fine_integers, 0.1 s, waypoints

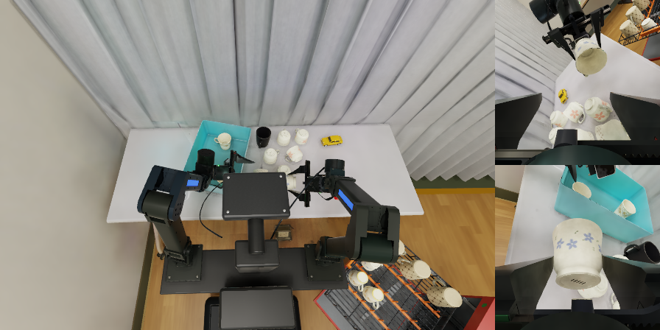R 269 -144 177, 32 72 -61, 90 -3 43, 59. L 296 9 204, 8 -97 -21, -64 11 -76, 84. Camera -84 23 993, 47 0 -88, 0 -100 0
26859,-14369,17658,-16970,-19960,-12278,5869,29574,898,20432,8140,-20367,16944,8395

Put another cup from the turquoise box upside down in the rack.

24678,-19982,14922,-16044,-22795,-11578,1774,30972,1525,19331,8033,-21229,16235,8440
